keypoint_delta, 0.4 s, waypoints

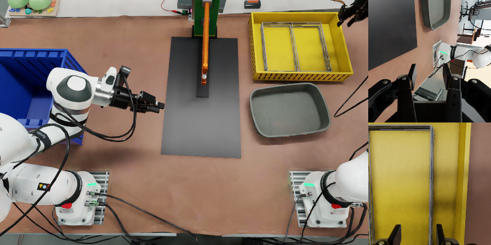R 718 838 771, -5 100 -2, 100 5 -3, 45. L -117 747 319, 87 49 -8, 49 -87 -3, 45. Camera 1041, -3 94 33, 100 3 0

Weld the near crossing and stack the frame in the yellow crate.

R504475504514503497505497497 L500500500502496500498504500
